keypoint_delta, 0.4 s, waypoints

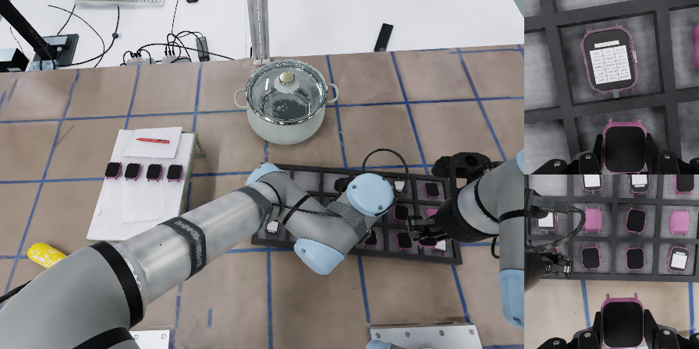R 296 581 122, 0 100 0, 100 0 -6, 38. L 162 783 172, 0 100 0, 97 0 -24, 38. Camera 813, -5 91 41, 100 5 0

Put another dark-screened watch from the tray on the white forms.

R500500500519500499481500501 L492405495480499505519499495
